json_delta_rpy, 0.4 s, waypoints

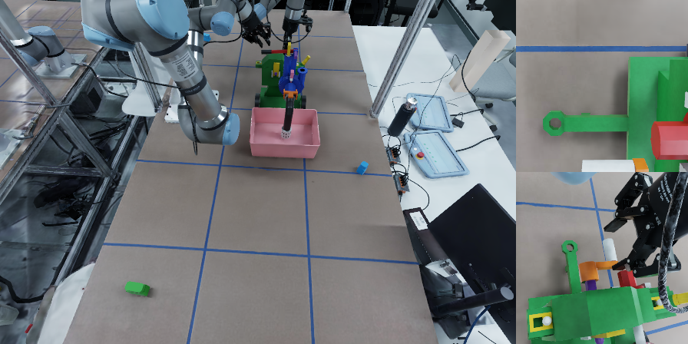R 386 13 372, 47 28 -84, 88 -20 42, 34. L 485 160 246, -13 -2 -99, -1 -100 2, 64. Camera 420 -1132 1012, -3 57 -82, 100 5 0

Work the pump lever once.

{"right": {"position": {"x": 3.4, "y": -26.9, "z": 20.5}, "rotation": {"roll": 1.1, "pitch": 16.4, "yaw": -29.6}, "grip": 0.38}}
